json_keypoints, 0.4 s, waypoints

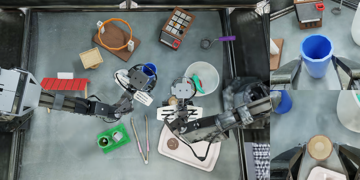R -1 -170 50, 56 0 -83, 1 -100 0, 49. L 106 -70 70, 70 -56 -43, -63 -78 -1, 56. Camera -122 -7 845, 21 -2 -98, -1 -100 2
{"right": {"points": [-68.8, -170.3, 149.1, -1.6, -135.5, 49.8, -1.1, -204.3, 49.8]}, "left": {"points": [21.3, -2.8, 121.9, 82.0, -99.8, 69.5, 129.7, -40.9, 70.6]}}

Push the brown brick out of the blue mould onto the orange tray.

{"right": {"points": [-68.3, -170.3, 148.9, -1.4, -128.6, 49.6, -0.8, -211.0, 49.5]}, "left": {"points": [21.9, -3.0, 120.6, 78.0, -103.7, 66.4, 132.4, -37.9, 67.7]}}
